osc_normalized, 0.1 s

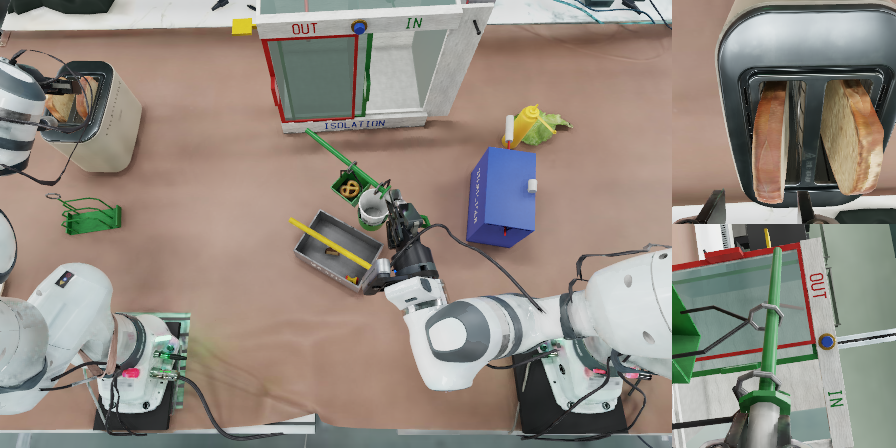R 258 -73 309, 98 20 -5, 8 -17 98, 18. L 561 669 273, 57 -1 -82, 3 100 1, 43. Camera -50 34 1037, 33 1 -94, -1 -100 -1

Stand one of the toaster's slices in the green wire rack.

[0.000, 0.000, 0.000, 0.000, 0.000, 0.000, 1.00, 0.000, 0.000, 0.000, 0.000, 0.000, 0.000, -0.03]
